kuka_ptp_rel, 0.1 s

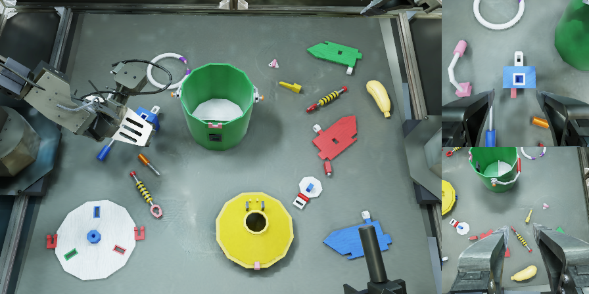R joints -55 -33 24 34 74 -56, 151 -219 315, -1 65 -76, 100 0 -1, 28. L joints -8 -5 55 45 41 -106, 59 203 43, 44 -21 -87, -45 -89 -2, 62. Camera -374 3 836, 44 2 -90, 3 -100 -1

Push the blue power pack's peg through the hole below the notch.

R: PTP_REL {A1 0.31, A2 -0.35, A3 -0.20, A4 -0.76, A5 0.03, A6 0.27}
R: GRIP(28.1)
L: PTP_REL {A1 0.05, A2 0.53, A3 -0.11, A4 0.40, A5 -0.09, A6 -0.53}
L: GRIP(63.4)
